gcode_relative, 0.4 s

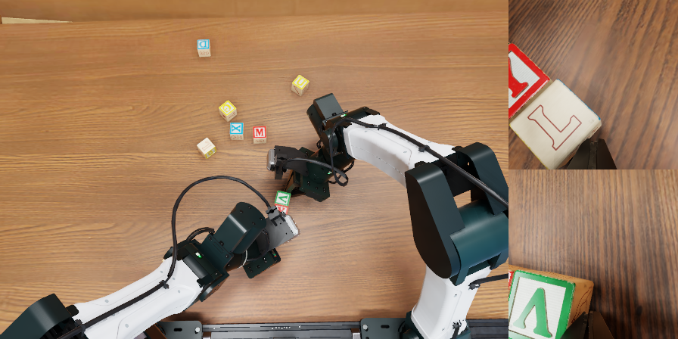R 288 -29 18, -24 54 -81, 95 -5 -32, 0. L 187 9 29, 29 -56 -77, -88 -47 1, 0. Camera 68 36 788, 33 1 -94, -1 -100 -2

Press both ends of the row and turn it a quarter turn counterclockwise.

T1 G91 G1 X3.2 Y9.9 Z-4.1 A-1.2 B-0.2 C15.4 S0.0
T2 G91 G1 X0.2 Y-14.8 Z-1.1 A0.7 B0.7 C14.9 S0.0
